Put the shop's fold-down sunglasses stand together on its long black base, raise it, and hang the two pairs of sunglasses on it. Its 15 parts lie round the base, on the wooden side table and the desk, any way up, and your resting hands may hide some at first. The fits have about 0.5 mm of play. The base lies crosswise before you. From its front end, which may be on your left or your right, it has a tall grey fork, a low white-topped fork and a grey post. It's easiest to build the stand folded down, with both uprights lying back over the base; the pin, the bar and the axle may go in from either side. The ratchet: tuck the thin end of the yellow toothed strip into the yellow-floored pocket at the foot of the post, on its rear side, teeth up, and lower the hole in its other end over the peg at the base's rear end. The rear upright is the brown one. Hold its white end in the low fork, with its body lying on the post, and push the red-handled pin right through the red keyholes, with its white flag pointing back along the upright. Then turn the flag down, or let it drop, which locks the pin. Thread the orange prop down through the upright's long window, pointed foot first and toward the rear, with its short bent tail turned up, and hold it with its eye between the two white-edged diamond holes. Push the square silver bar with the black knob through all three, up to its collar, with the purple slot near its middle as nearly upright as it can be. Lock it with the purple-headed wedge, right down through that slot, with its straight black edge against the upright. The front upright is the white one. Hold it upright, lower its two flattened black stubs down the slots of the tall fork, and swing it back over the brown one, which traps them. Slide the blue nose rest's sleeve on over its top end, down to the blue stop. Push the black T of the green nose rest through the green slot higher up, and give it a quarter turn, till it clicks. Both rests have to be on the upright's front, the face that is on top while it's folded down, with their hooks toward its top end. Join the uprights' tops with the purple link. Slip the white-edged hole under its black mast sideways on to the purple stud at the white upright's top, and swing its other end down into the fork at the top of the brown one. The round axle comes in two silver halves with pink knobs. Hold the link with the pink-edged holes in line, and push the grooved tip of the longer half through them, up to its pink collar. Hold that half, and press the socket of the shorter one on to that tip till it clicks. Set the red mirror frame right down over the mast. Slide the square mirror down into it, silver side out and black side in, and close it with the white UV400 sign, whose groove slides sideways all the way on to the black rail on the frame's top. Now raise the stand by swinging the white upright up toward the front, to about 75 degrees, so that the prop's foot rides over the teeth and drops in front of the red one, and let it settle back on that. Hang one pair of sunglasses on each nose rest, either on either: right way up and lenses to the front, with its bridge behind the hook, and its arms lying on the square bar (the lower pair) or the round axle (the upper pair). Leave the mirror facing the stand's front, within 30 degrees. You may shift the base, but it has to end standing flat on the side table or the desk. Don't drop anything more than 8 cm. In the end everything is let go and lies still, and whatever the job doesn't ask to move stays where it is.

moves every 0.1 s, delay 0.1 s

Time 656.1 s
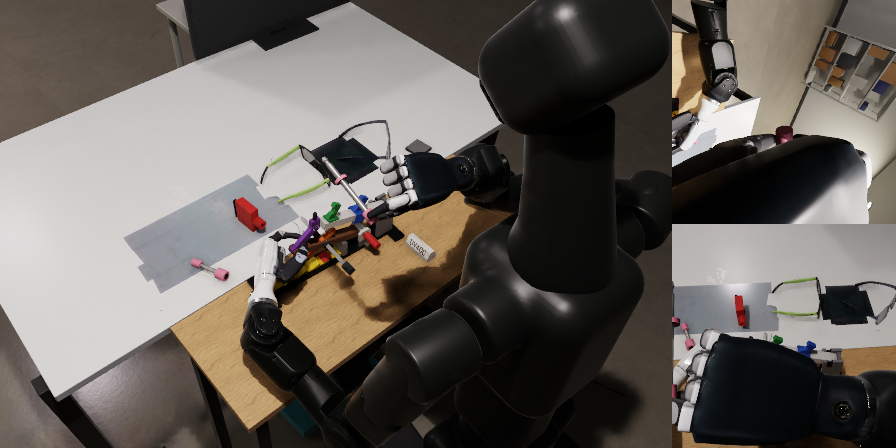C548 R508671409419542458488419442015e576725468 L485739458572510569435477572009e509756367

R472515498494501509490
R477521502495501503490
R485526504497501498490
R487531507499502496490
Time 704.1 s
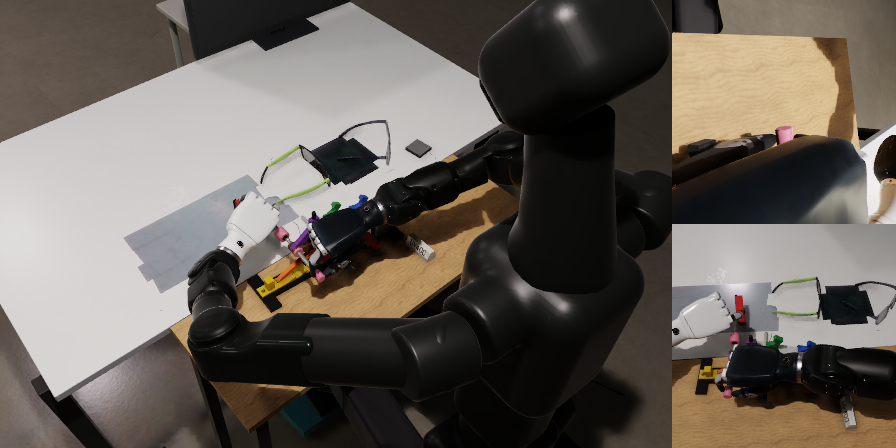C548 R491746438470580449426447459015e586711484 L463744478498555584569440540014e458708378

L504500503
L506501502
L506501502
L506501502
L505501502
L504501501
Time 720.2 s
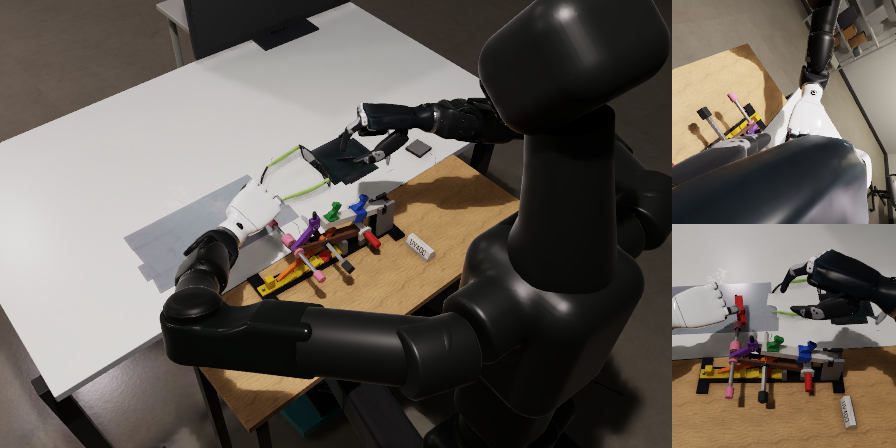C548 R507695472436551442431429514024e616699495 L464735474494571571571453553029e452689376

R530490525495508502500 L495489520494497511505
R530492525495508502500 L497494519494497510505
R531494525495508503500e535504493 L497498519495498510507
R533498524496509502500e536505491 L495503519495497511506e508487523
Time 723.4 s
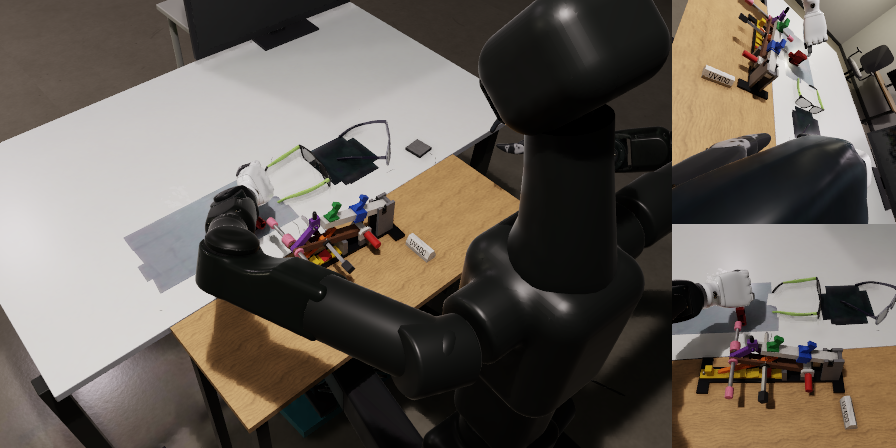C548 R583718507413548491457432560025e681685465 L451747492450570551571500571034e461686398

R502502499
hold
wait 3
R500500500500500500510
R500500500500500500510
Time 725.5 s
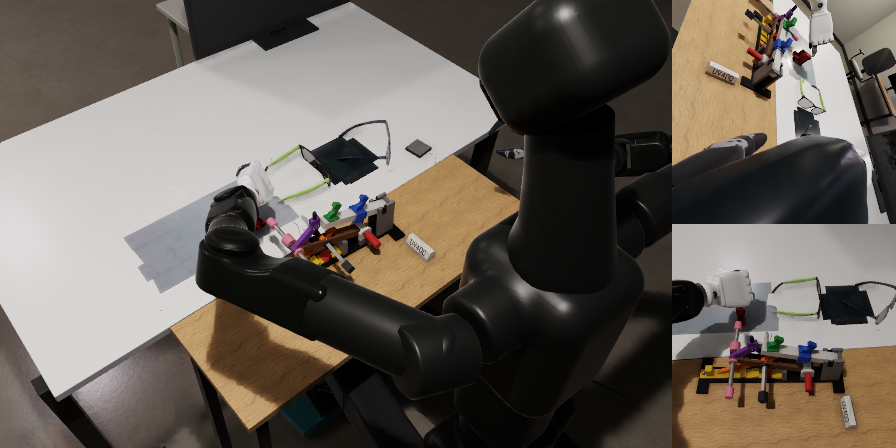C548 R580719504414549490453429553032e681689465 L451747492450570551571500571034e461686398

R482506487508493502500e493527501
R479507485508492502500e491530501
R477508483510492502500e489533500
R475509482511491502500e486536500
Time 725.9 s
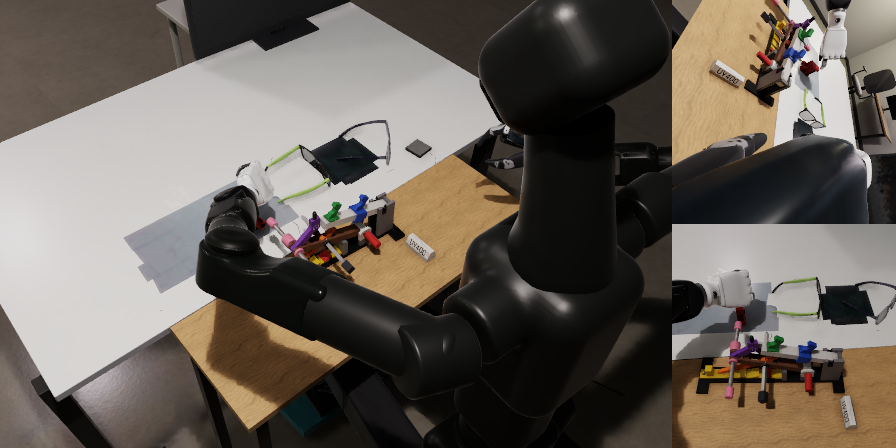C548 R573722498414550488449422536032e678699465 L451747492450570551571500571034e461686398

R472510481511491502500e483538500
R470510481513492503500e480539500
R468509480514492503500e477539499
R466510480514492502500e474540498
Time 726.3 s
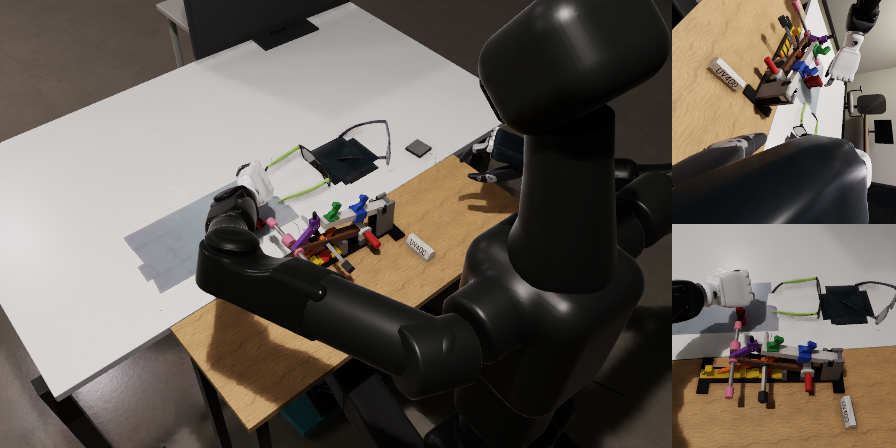C548 R561727490416553489446416510032e670714464 L451747492450570551571500571035e461686398

R464510480515493502500e471539498
R463509480516494502500e468538497
R461508480516495502500e466537496
R460507481516496502500e463536495
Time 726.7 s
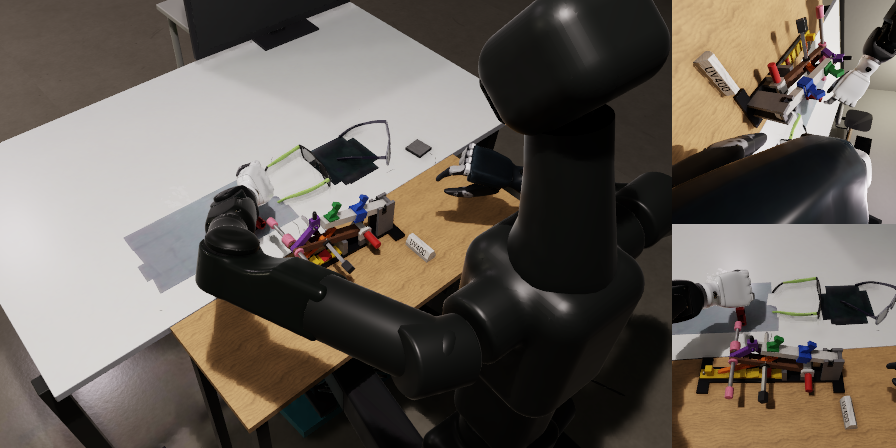C548 R550730484416554496447416487032e660726463 L451747492450570551571500571035e461686398

R459505482516497502500e461533494
R458503483515498502500e459531494
R458501484515499501500e458528493
R459499484515499501500e458525492
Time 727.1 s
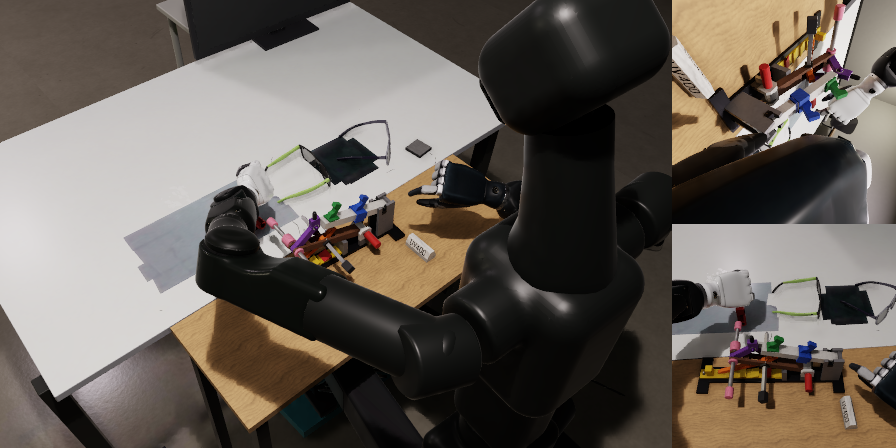C548 R533733477416554510447424463032e645739460 L451747492450570551571500571035e461686398

R460496485515500502500e458522491
R461494487514501502500e459520490
R462492488513502502500e460517490
R465491488512503502500e462514490
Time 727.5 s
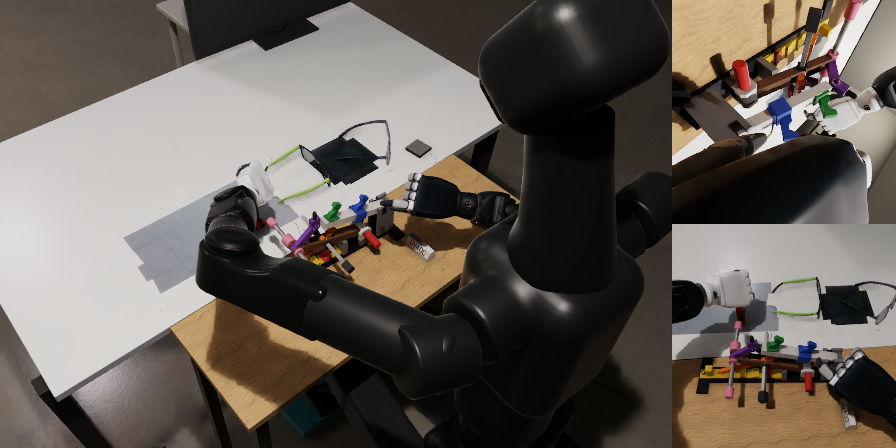C548 R520731473416549524446433448032e631746456 L451747492450570551571500571035e461686398

R468490489511503502500e464511490
R471490490510503502500e467509490
R473490491508503502500e469507491
R477490492507502501500e473505492
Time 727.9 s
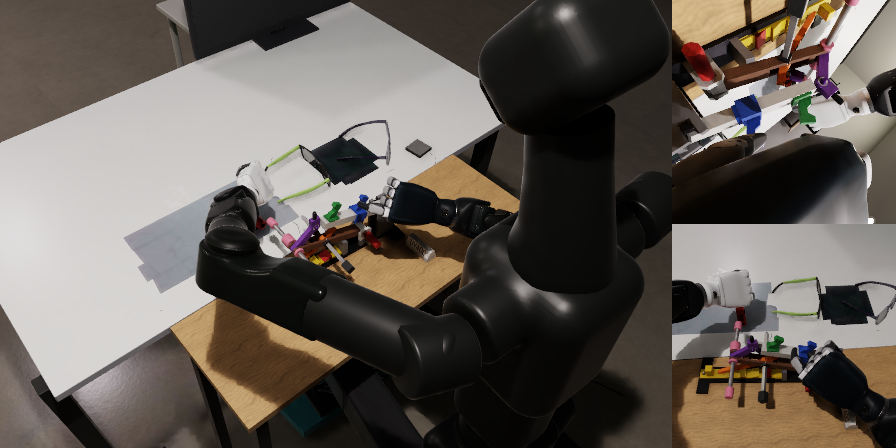C548 R511728470417543535445440442032e621749453 L451747492450570551571500571035e461686398

R480491493506502501500e477504493
R484492495505502501500e481503494
R488494497503502501500e486502495
R493497498e491501497
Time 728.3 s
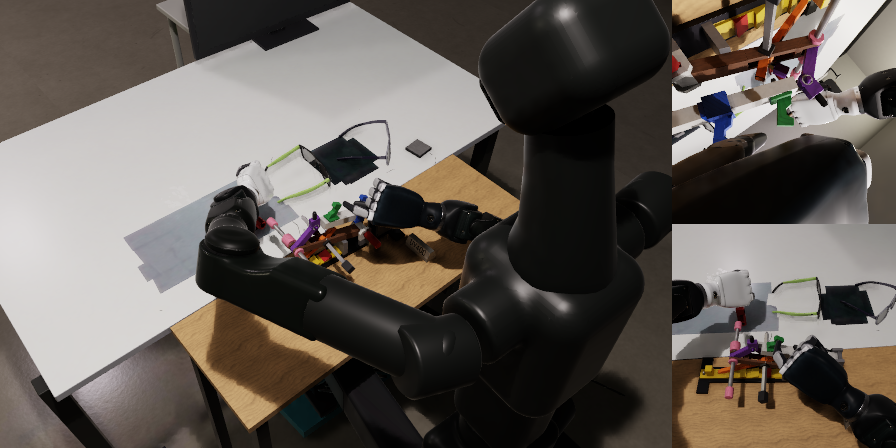C548 R505724468417538541444444439032e614750451 L451747492450570551571500571035e461686398

R496499499e496500499
R498501500
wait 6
R496504502500502499500
R493507503500504499500
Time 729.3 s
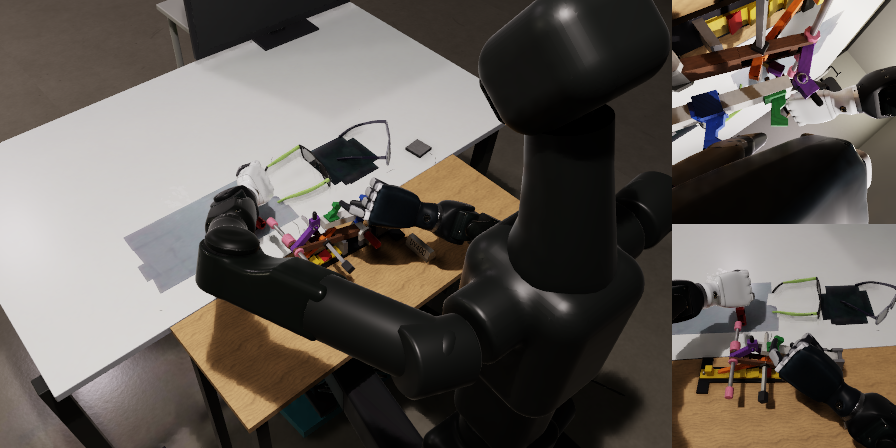C548 R504726469419539543442445440032e611751450 L451747492450570551571500571035e461686398

R492507502499504499500
R495504501498503500500e496498503
R496503501e498497506
R495503502
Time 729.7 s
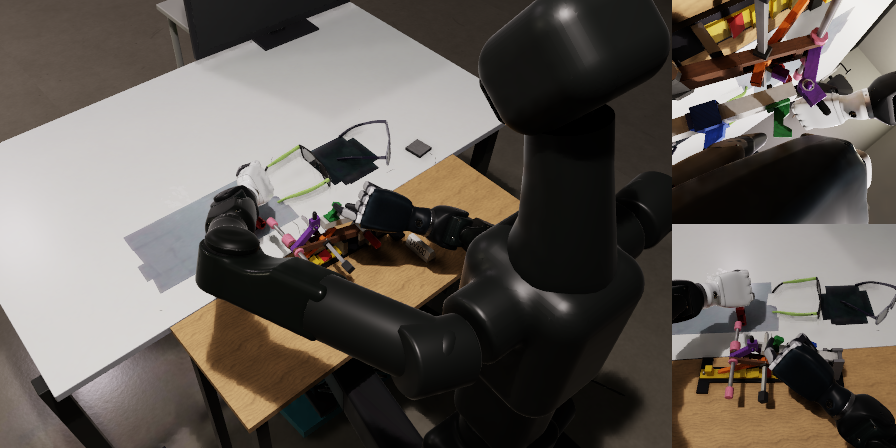C548 R502727469420540545440445443032e610751449 L451747492450570551571500571035e461686398

R495503504
R494503503
R495501502
R498500500
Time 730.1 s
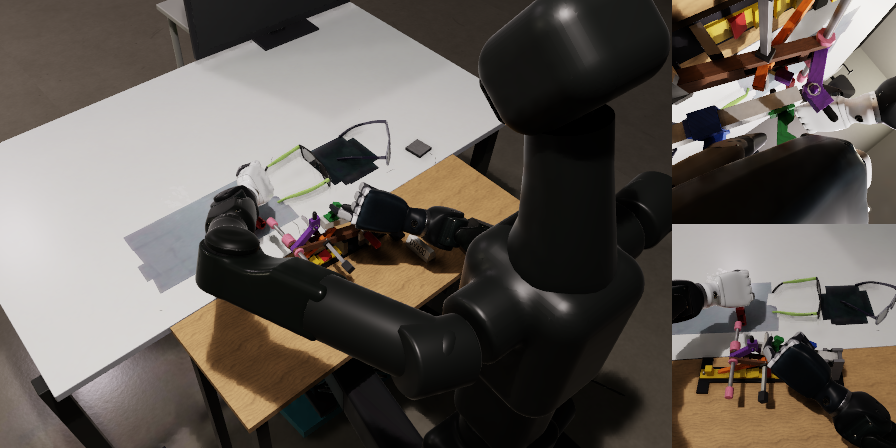C548 R500730471421541545439445443032e609750450 L451747492450570551571500571035e461686398

R500498499
hold
hold
hold
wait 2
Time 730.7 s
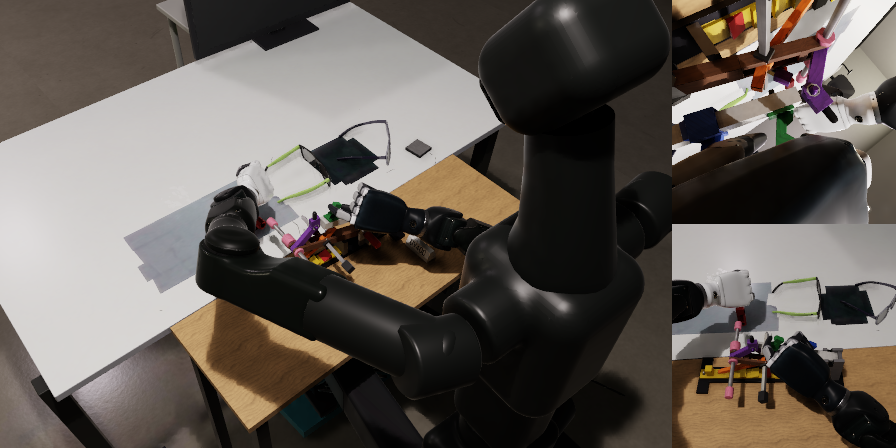C548 R500729471421541545439445443032e608750450 L451747492450570551571500571035e461686398

hold
R500500500500501500464
R500500500500501500464
R499500500500500500487
R500500500500500500487
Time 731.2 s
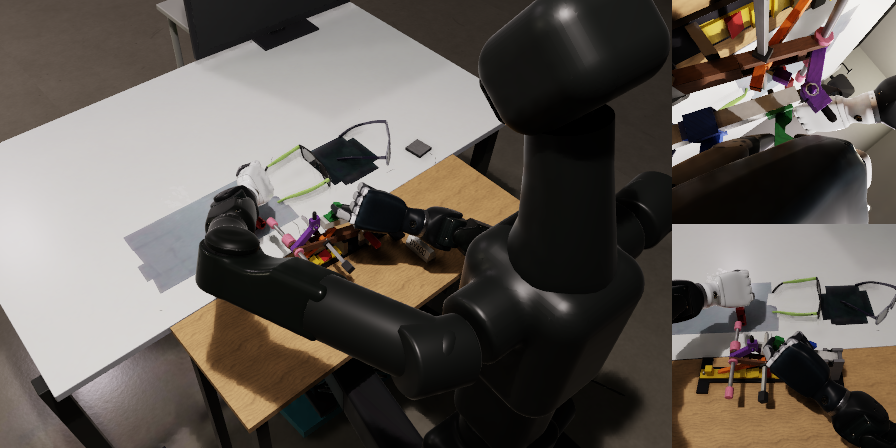C548 R500729471421541545439444443017e608751450 L451747492450570551571500571035e461686398

R500500500500500500487
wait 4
R500500500499503499490
R501500500499506499490
R500500500499507499490
R500500500498507499490
R500500500498507499490
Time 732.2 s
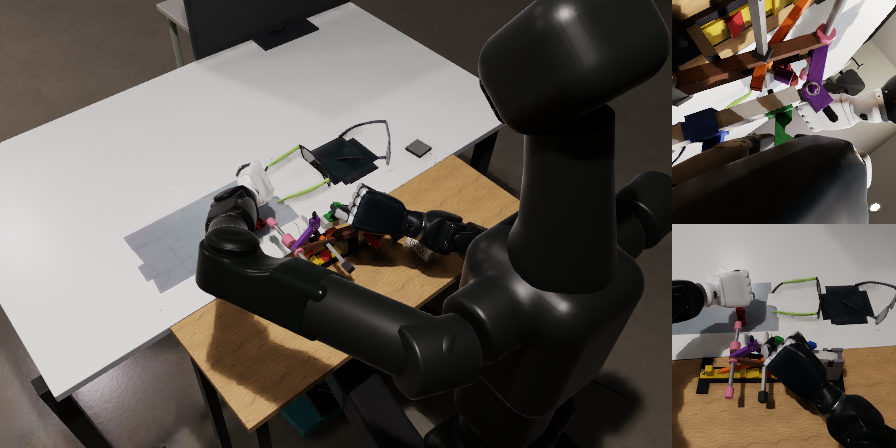C548 R500729471426543551433445449017e607752447 L451747492450570551571500571035e461686398

R500499499498507500490
R501499499499504500490
R500500500
hold
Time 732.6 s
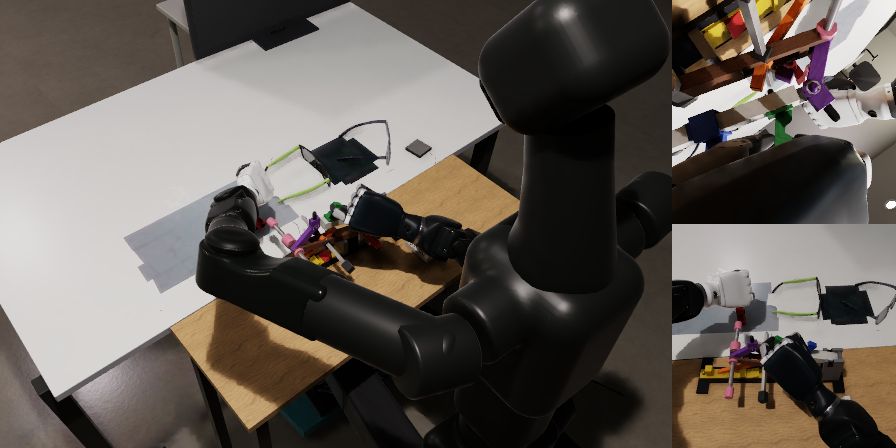C548 R500729471429544555430445454017e605753444 L451747492450570551571500571035e461686398

hold
R500500500500500500519
R500500500500500500519
R500500500500500500512
R500501500500500500505
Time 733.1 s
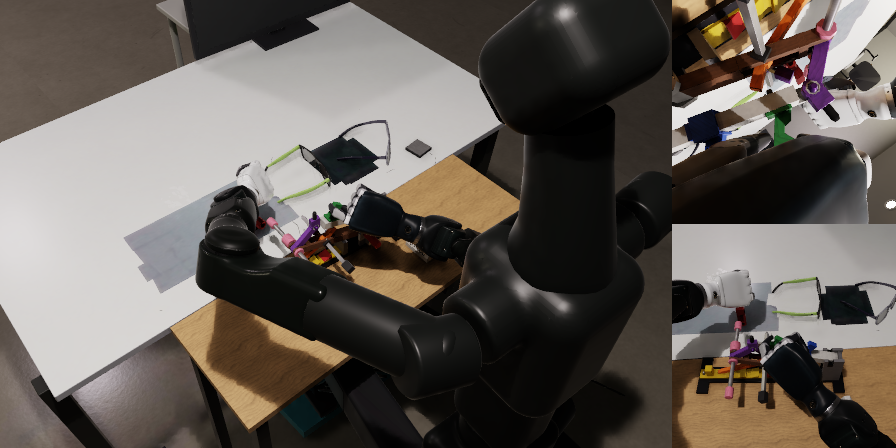C548 R500729471429544555430445454025e605753444 L451747492450570551571500571035e461686398

R500500500
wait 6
R508493495
R515485490
R516473501496501501500
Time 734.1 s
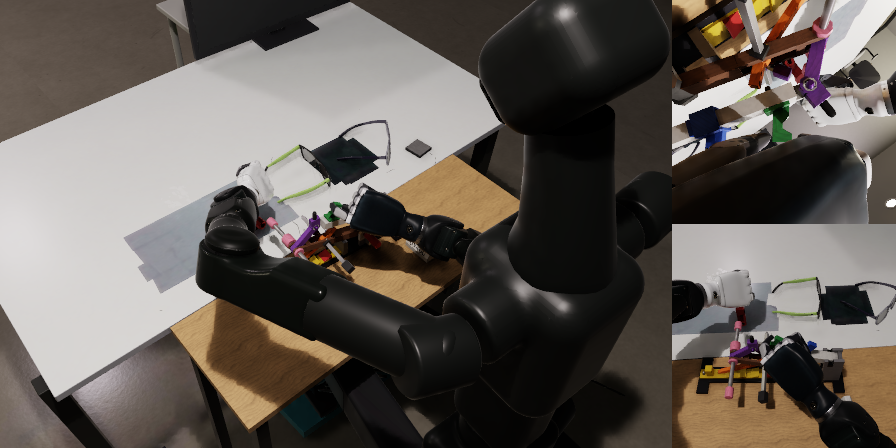C548 R502726469429543555431444455026e605752444 L451747492450570551571500571035e461686398

R513467514493503501500
R516469526491504502500e501488528
R518475528490503503500e507487532
R519483530492504502500
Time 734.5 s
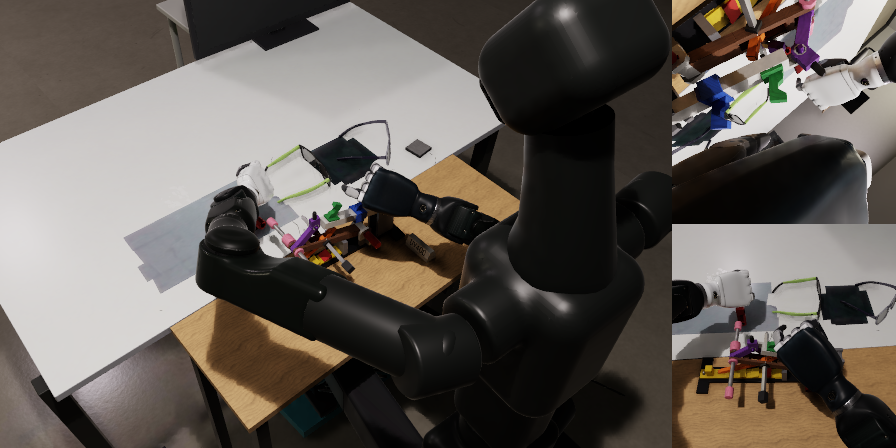C548 R509717477431552550429437468026e607750450 L451747492450570551571500571035e461686398

R522489529490503502500
R525494528487503502500
R524496526489504501500e519491518
R525497525489503501500e522491517
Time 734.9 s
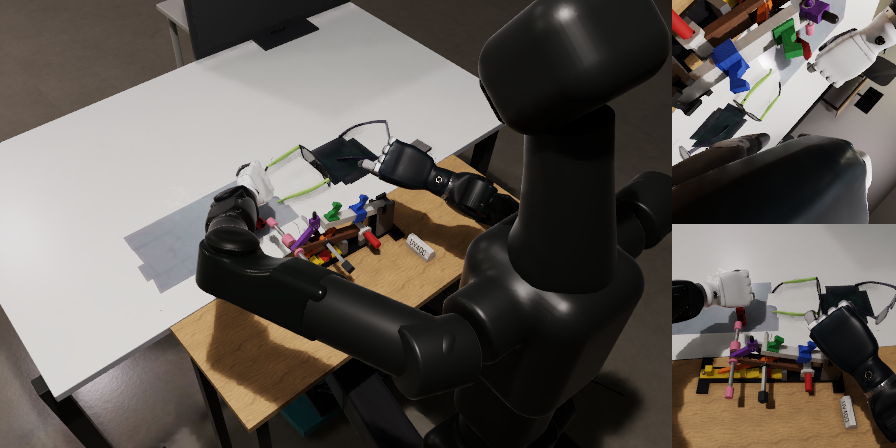C548 R518715487431559542430430482026e613747456 L451747492450570551571500571035e461686398

R528498525488502501500
R526498523490503502500
R528499522489504502500
R531501521487503502500
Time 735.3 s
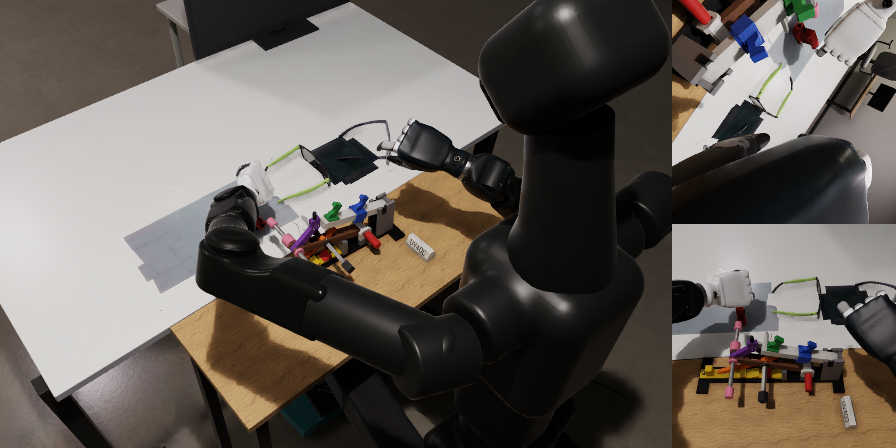C548 R527715494430563533432426496026e620745460 L451747492450570551571500571035e461686398

R528500519489503502500
R530500518489503502500
R533500517487503503500
R531500517489503502500
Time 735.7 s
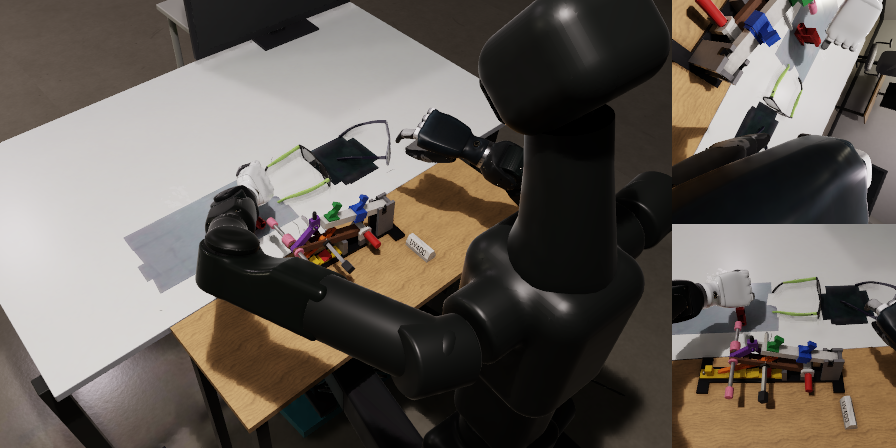C548 R537715500428565524436424510026e627744461 L451747492450570551571500571035e461686398

R532500515489503502500
R535498514487502503500
R532498513489503502500
R533497512490503502500
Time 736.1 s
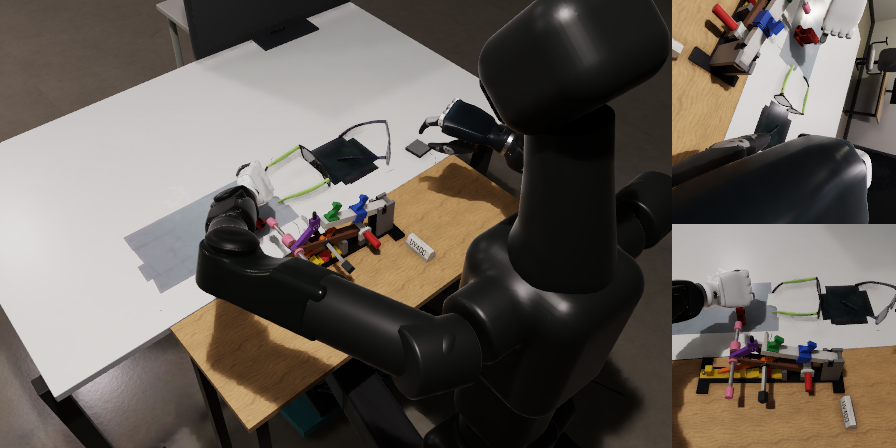C548 R549714505426565515439425524026e637742461 L451747492450570551571500571035e461686398

R535496509488502504500
R533497510489503503500
R534497508489503503500
R536495506487502505500
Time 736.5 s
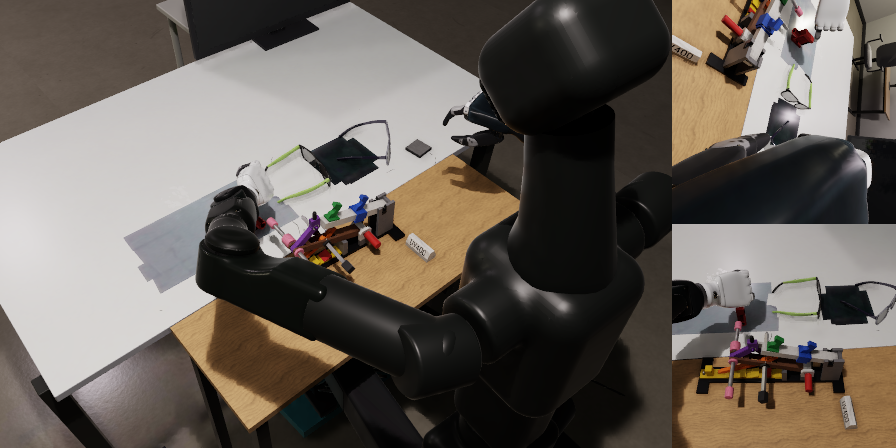C548 R560712507421561505444426537026e646739460 L451747492450570551571500571035e461686398

R534496506489502504500
R535498504489502504500
R535499503488502505500
R534501503489503504500
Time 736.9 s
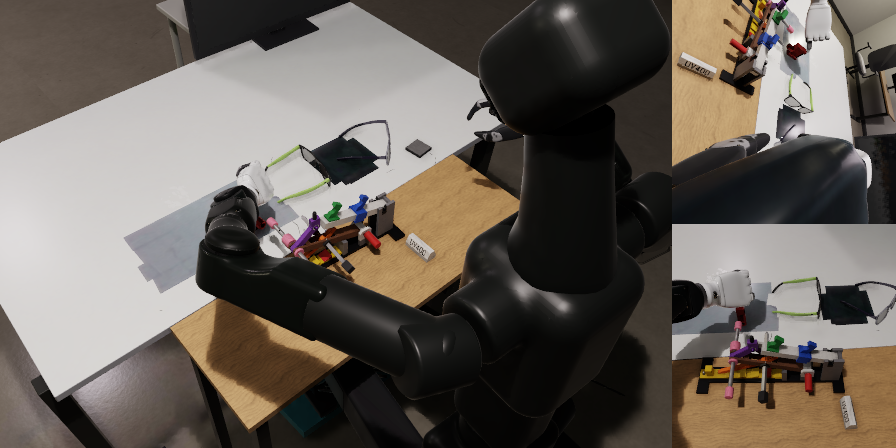C548 R572709508416554496451428549026e654737456 L451747492450570551571500571035e461686398

R520503502494502502500
R513510500496502501500
R510513498496500502500
R510514497496500502500
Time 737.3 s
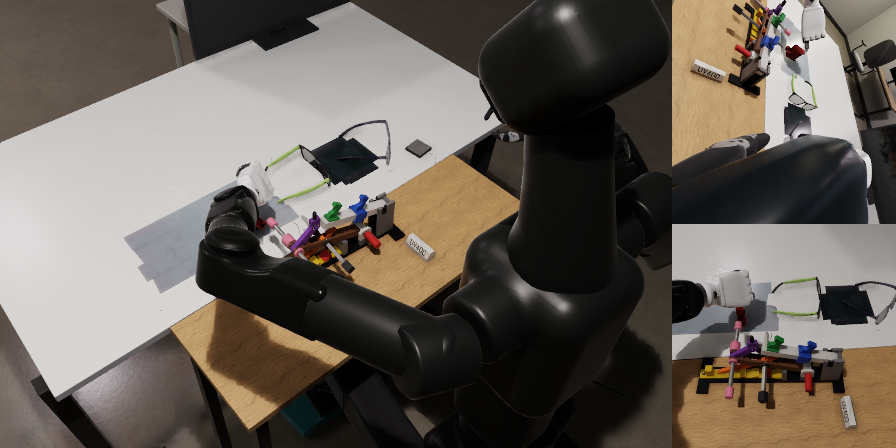C548 R579712508415552494454431556026e659737451 L451747492450570551571500571035e461686398

R508512498497501502500
R506509497
R505508498498500501500
R505507498498500501500
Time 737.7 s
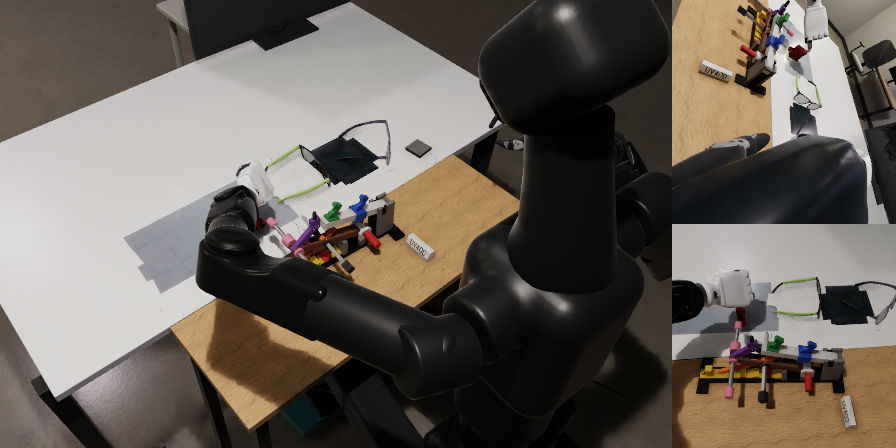C548 R581716507414551493455432558026e660739447 L451747492450570551571500571035e461686398

R505506499498500502500
R505506498
R504505499498500501500
R502502499
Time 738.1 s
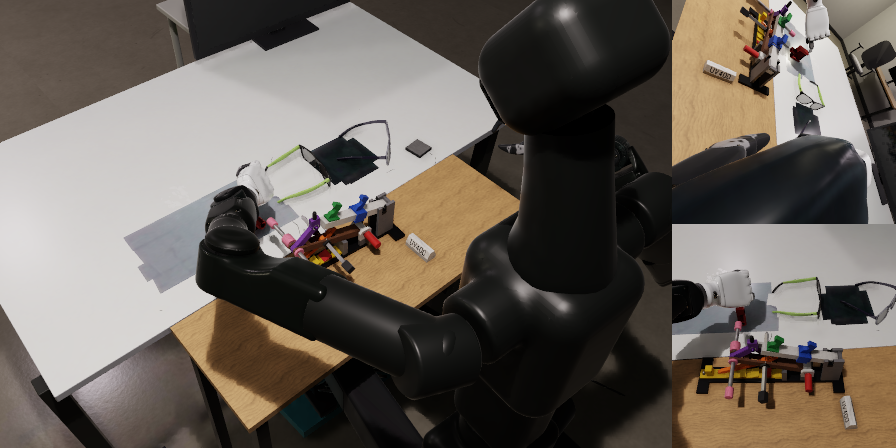C548 R583718506413549492456432559026e660739445 L451747492450570551571500571035e462686399

hold
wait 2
L498505502
L497509504
L498512505499500501500
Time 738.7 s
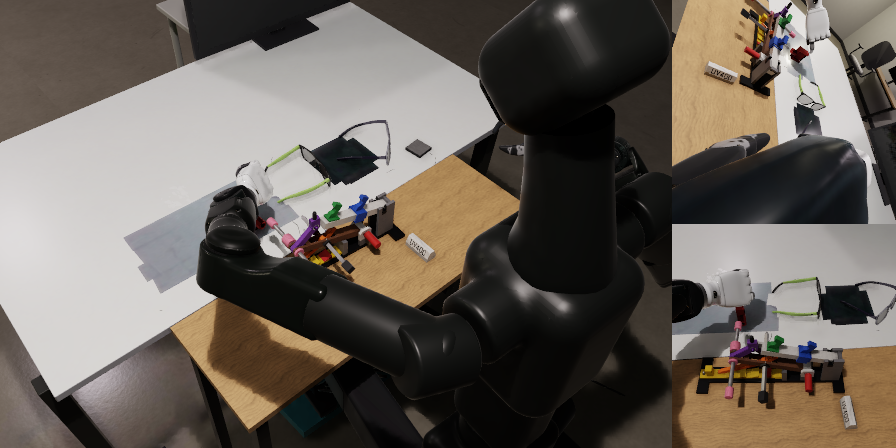C548 R583718506413549492456432559026e661739444 L450747493450570551570499571035e462686399

L500510503
L500508502
L498508502
L497509502
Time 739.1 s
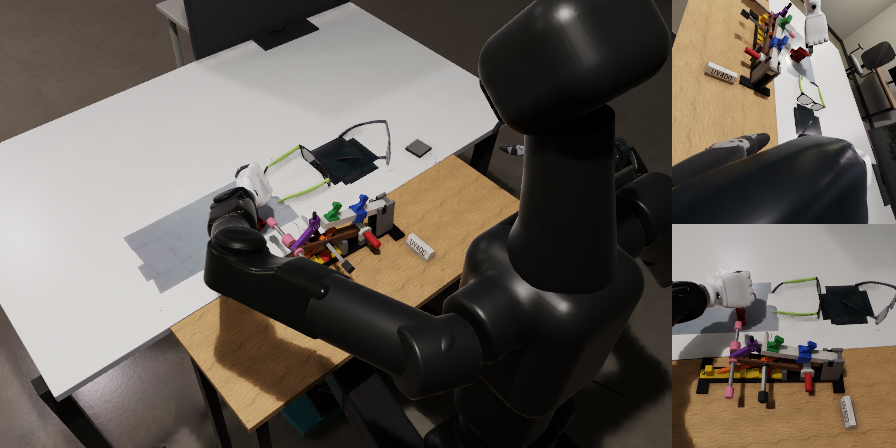C548 R583718506413549492456432559026e661739444 L449750494449570551570500571036e464689402

L498510502
L499508502
L500505501
L501503500
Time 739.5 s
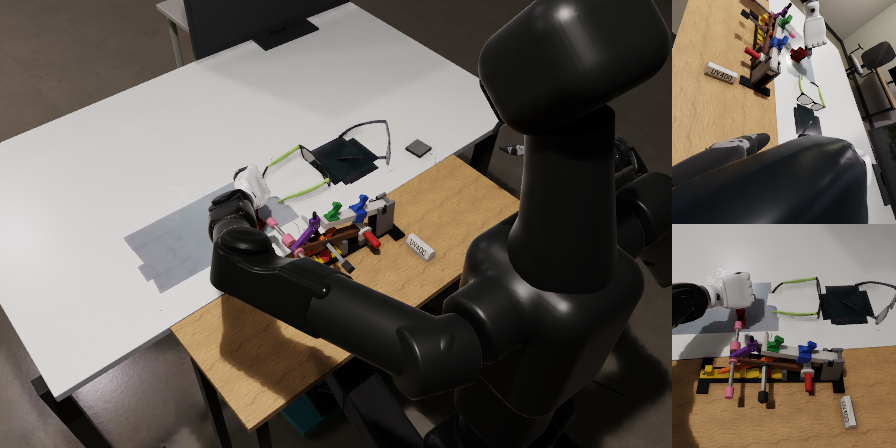C548 R583718506413549492456432559026e661739444 L449752495449570550570500571036e466691403

L500502499
hold
L500502499
hold
hold
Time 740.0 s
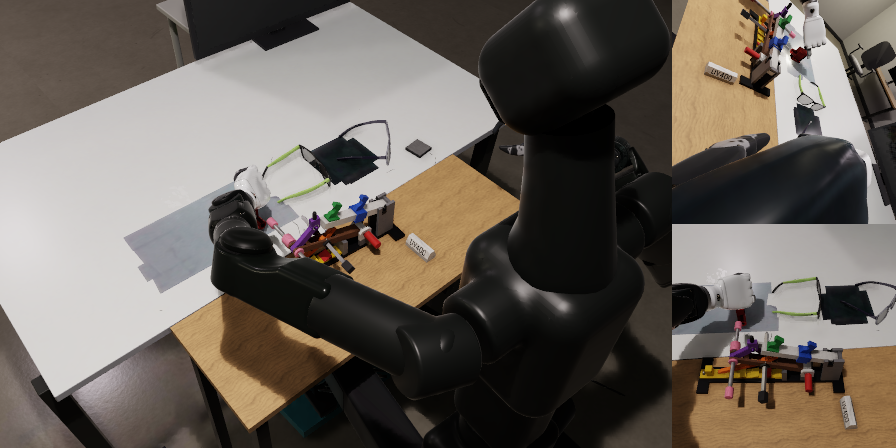C548 R583718506413549492456432559026e661739444 L449753495449570550571500571036e466691403

hold
L501500500500500500462
L500500500500500500462
L500500500500500500485
L500500500500500500485
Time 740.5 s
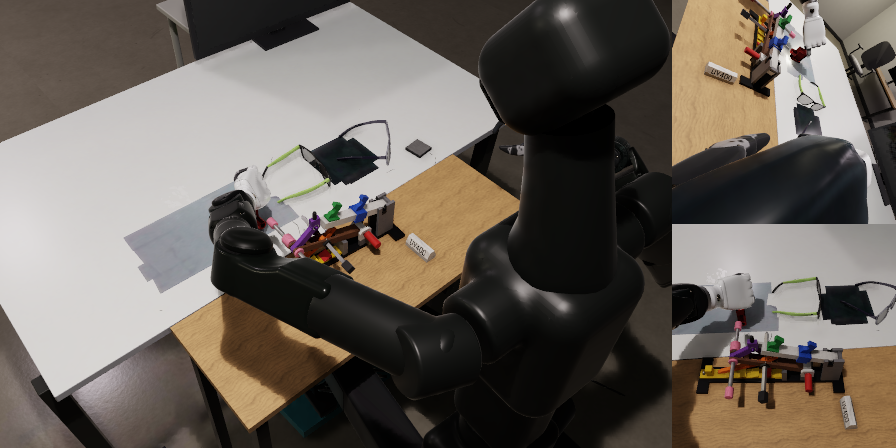C548 R583718506413549492457432559026e661739444 L449753495449570550571500571019e465690403

L500500500500500500485
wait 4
L500479501
L500458501
L498463501
L491475502503498500490
L492491499
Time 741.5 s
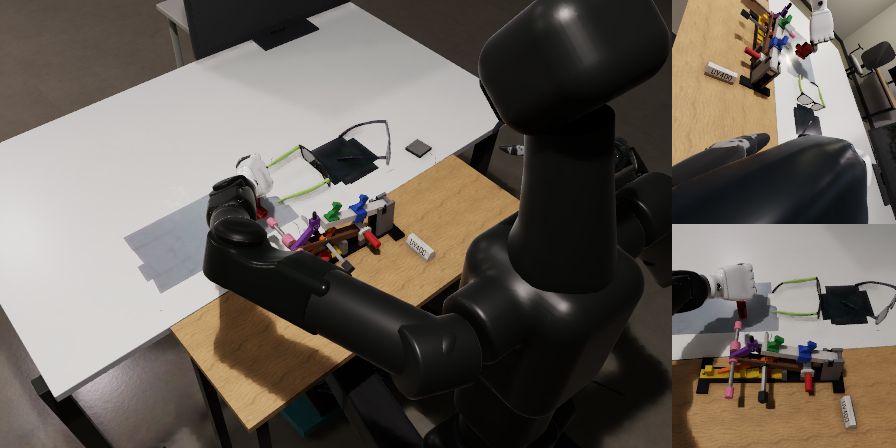C548 R583718506413549492457432559026e661739444 L450743496449570551572501570019e464685402

L496498498
L495498498
L495498498
L496498498
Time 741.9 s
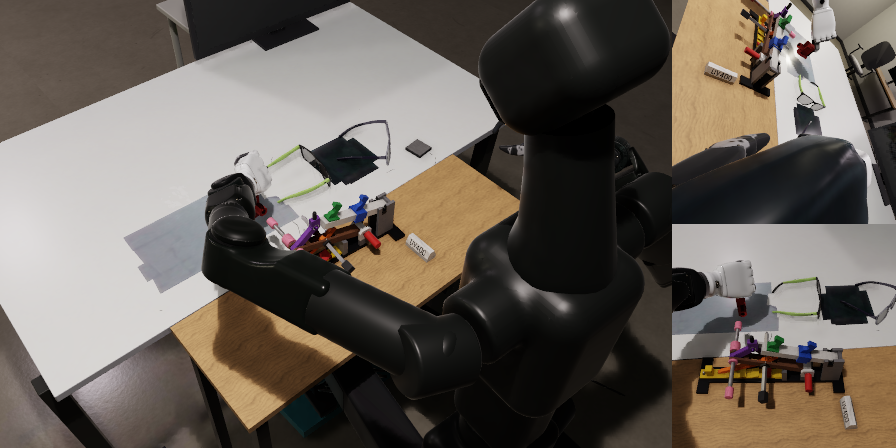C548 R583718506413549492457432559026e661739444 L449743495449570551571501570019e463684402

L497499499
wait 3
Le500500500
L500499500500498500490e499500498
L500497498499495500490e497501496
